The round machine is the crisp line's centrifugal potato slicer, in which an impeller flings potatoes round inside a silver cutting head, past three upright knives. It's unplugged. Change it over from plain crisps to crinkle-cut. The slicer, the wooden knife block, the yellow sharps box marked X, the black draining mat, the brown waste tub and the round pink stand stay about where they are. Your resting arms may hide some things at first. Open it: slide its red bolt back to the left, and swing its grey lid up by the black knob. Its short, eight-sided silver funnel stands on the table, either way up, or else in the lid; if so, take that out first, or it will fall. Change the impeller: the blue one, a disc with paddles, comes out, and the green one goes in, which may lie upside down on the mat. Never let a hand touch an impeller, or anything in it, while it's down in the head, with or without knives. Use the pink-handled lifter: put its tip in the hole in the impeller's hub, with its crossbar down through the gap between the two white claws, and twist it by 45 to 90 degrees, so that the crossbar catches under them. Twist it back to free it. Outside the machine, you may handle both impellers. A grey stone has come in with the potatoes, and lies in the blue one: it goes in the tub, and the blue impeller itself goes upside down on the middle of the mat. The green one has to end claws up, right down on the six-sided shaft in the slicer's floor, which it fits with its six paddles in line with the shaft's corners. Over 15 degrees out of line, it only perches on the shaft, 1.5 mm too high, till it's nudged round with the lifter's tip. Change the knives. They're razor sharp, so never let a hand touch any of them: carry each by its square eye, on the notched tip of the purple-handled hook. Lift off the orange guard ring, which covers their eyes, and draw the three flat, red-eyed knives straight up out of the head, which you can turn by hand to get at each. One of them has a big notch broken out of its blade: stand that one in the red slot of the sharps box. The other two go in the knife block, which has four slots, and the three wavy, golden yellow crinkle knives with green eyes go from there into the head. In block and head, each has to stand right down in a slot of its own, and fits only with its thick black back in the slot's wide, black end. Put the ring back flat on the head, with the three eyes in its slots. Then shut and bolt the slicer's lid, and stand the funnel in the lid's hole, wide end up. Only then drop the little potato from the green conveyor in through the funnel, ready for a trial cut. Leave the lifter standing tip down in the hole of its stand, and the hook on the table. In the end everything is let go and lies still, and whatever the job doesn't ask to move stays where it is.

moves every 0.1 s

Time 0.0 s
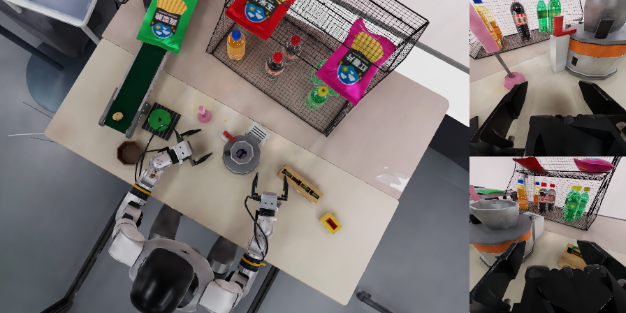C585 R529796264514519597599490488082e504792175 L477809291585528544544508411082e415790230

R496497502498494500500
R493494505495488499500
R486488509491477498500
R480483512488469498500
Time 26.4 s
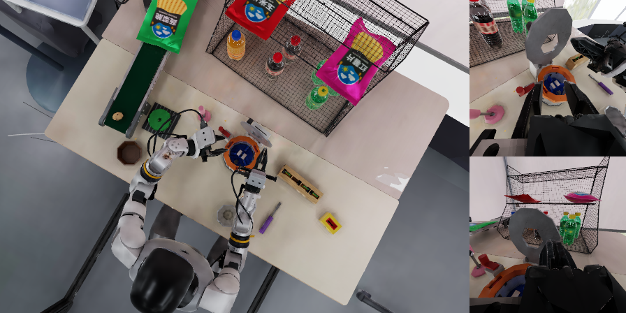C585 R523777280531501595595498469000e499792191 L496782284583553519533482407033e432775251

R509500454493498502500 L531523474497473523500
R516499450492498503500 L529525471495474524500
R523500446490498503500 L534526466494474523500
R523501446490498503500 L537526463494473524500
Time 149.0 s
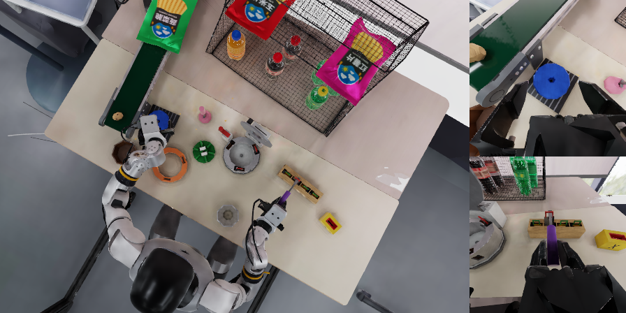C585 R539794243555551566578497438016e508791173 L434802307488571570598499518081e408778244

hold
hold
hold
hold
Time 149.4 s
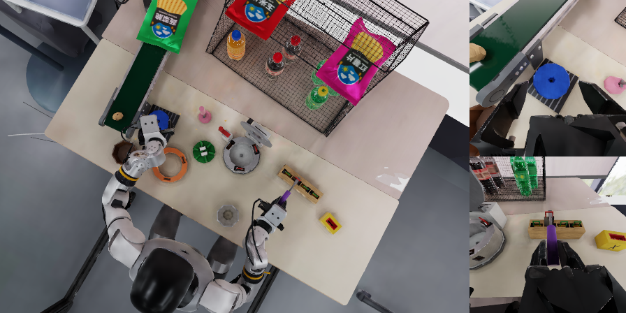C585 R539794243554551567578497438016e508790173 L434802307488571570598499518081e408778244

hold
hold
R501508500
R501515500
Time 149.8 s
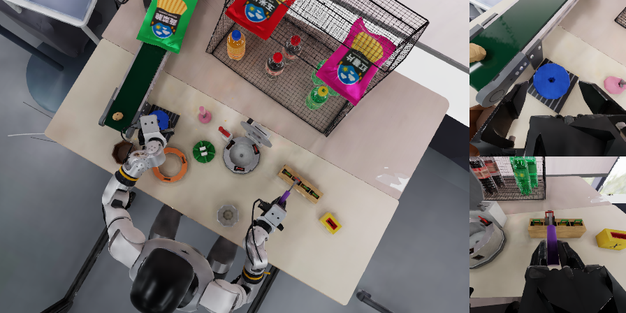C585 R538796243554552566578498438016e508790172 L434802307488571570598499518081e408778244

R501518500
R501515501
R501512501
R502510501
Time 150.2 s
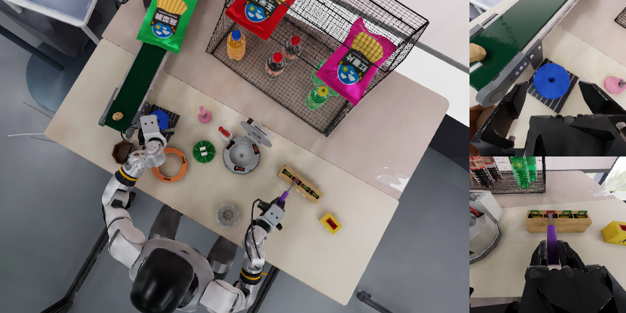C585 R538802243554552566578498438016e507790168 L434802307488571570598499518081e408778244

R502505501
R502501501
R501499500
hold
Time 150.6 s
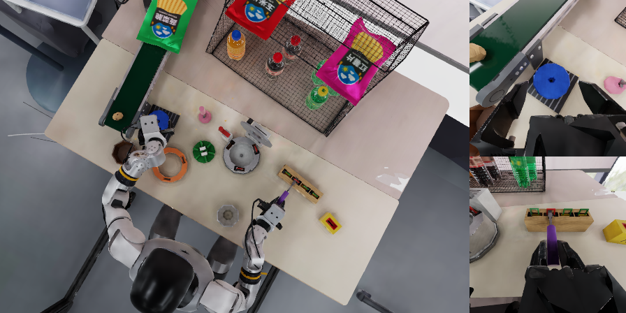C585 R538803243554552566578498438016e506790167 L434802307488571570598499518081e408778244

R497499495
R494499491
R490497488
R489496487
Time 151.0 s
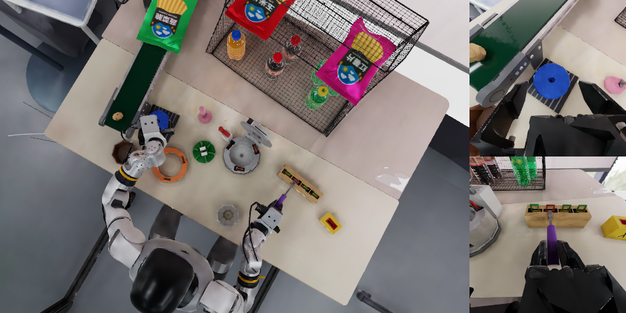C585 R536804240554552566578498438016e505790165 L434802307488571570598499518081e408778244

R492496491
R496496496
R499496500
R500498500
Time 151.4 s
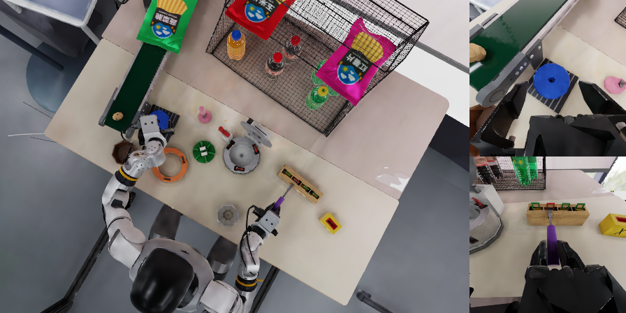C585 R535803238554552566578498438016e504789162 L434802307488571570598499518081e408778244

hold
hold
R505493493
R510487487
R519495482
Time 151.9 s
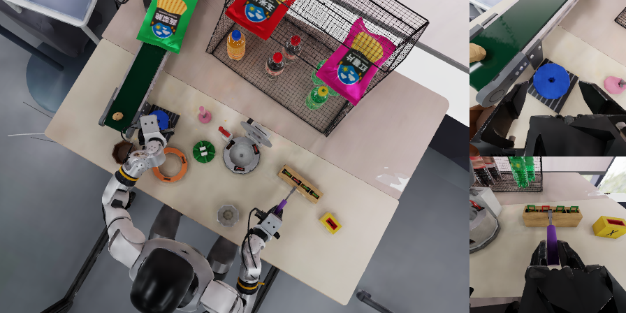C585 R537801235555551566578496438016e504788161 L434802307488571570598499518081e408778244

R524506481500500502490
R521508490
R516504500
R508500504
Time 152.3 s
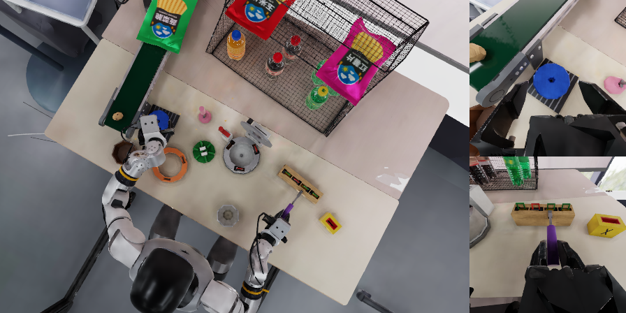C585 R542803233554552566578498438016e506786157 L434802307488571570598499518081e408778244

R505501501
R503500499
R503500499
R503500499
R503500499
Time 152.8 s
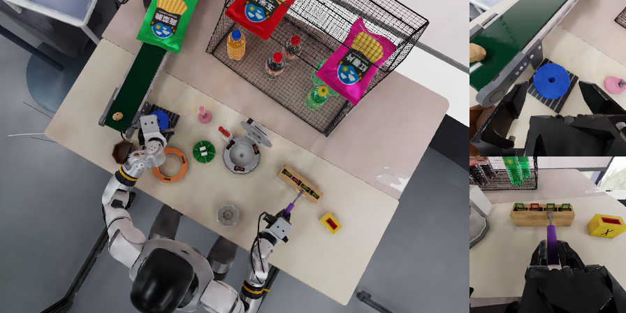C585 R543803233554552566578498438016e506786158 L434802307488571570598499518081e408778244

R502499499
hold
hold
hold
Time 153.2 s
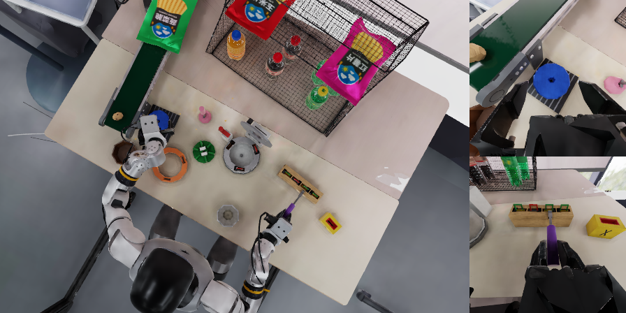C585 R544803233554552566578498437016e506786158 L434802307488571570598499518081e408778244

hold
R502500503
R503500505
R503501505
R504502504
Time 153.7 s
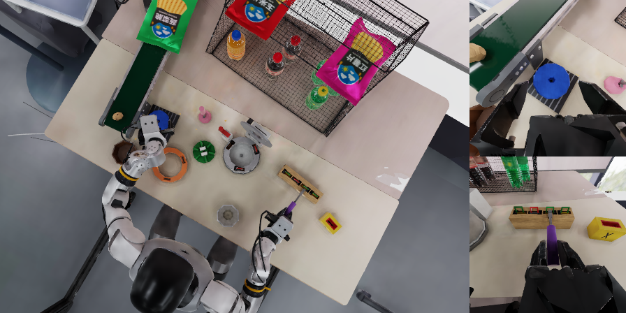C585 R544802234554552566578498438016e507787159 L434802307488571570598499518081e408778244

R504502505
R504502504
R502502502
R501502501
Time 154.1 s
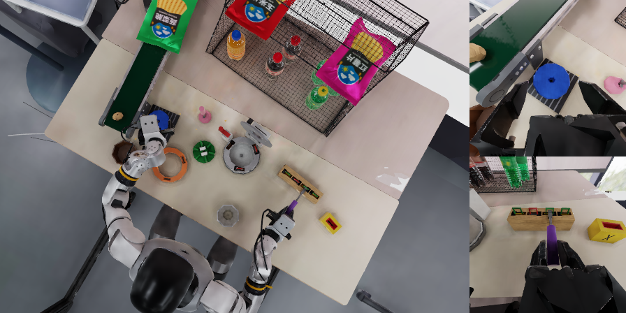C585 R546803235554552566578498437016e508787160 L434802307488571570598499518081e408778244

hold
hold
hold
hold
R501500502
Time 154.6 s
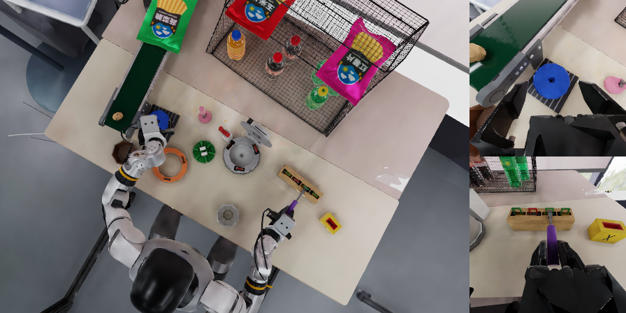C585 R546803235554552566578498437016e508787161 L434802307488571570598499518081e408778244

R502500503
R502500504
R503501504
R502501502
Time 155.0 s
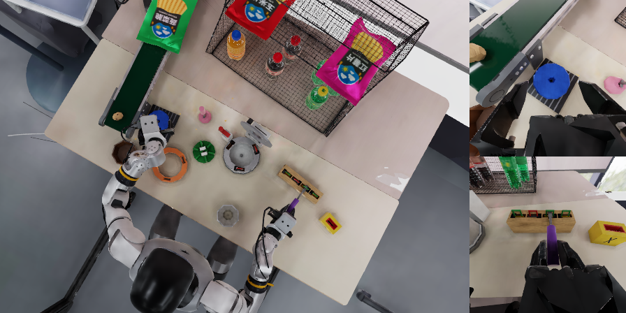C585 R547803237554552566578498437016e509787162 L434802307488571570598499518081e408778244

hold
R499496500
R499491500
R499483500
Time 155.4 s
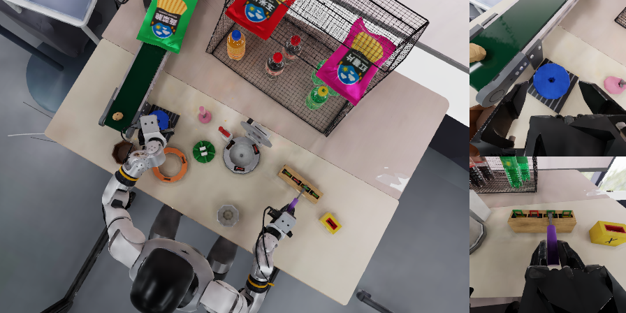C585 R546801237554553566578498438016e510787163 L434802307488571570598499518081e408778244

R500477500
R499473499
R499471498
R499481498
